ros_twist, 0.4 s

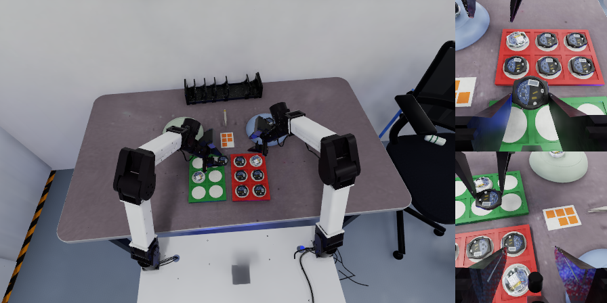R 406 -86 101, 13 68 -72, 98 -19 -1, 60. L 351 46 80, -2 -69 -72, -100 3 0, 46. Camera -169 34 919, 55 -2 -83, -6 -100 -1

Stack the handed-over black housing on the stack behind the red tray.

right_twist: {linear: {x: -0.034, y: 0.079, z: -0.014}, angular: {x: 0.00, y: 0.00, z: 0.17}}
right_gripper: {position: 0.061}
left_twist: {linear: {x: 0.055, y: -0.025, z: 0.010}, angular: {x: -0.01, y: -0.01, z: -0.07}}
left_gripper: {position: 0.033}
